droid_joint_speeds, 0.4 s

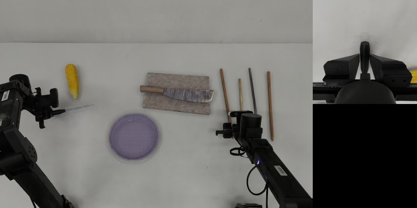R joints 0 77 39 -12 0 -2, 342 -309 28, 62 0 -79, -2 100 -1, 34. L joints 24 119 97 -62 9 99, 397 444 31, 15 -10 -98, 96 25 12, 20. Camera -3 -10 892, 46 1 -89, 1 -100 -1

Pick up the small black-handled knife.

[0.00, 0.00, 0.00, 0.00, 0.00, 0.00, 0.62, -0.11, -0.48, -0.68, 0.30, -0.11, -0.75, 1.00]
